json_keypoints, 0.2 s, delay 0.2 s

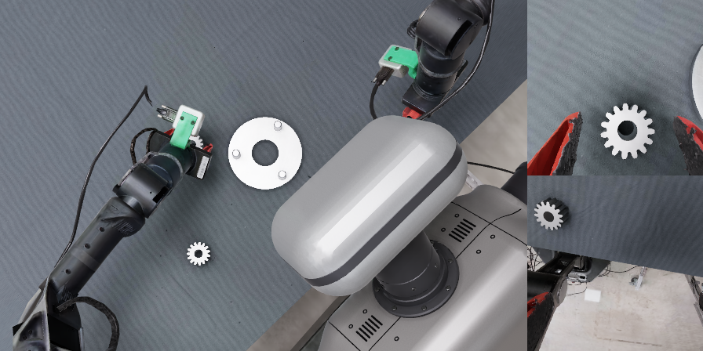R 175 -274 176, -20 2 -98, 18 -98 -6, 96. L 430 41 47, 23 -51 -83, -92 -40 -1, 63. Camera 151 125 1207, 12 -12 -99, -69 -72 0
{"right": {"points": [199.0, -276.9, 293.3, 164.4, -217.3, 179.2, 185.6, -331.0, 172.3]}, "left": {"points": [401.8, 102.0, 145.9, 391.7, 23.8, 46.4, 467.5, 57.3, 47.0]}}

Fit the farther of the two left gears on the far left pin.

{"right": {"points": [199.0, -276.9, 293.2, 164.2, -217.0, 179.2, 185.5, -331.4, 172.2]}, "left": {"points": [402.3, 102.7, 120.1, 391.3, 24.2, 20.7, 468.1, 58.2, 20.8]}}
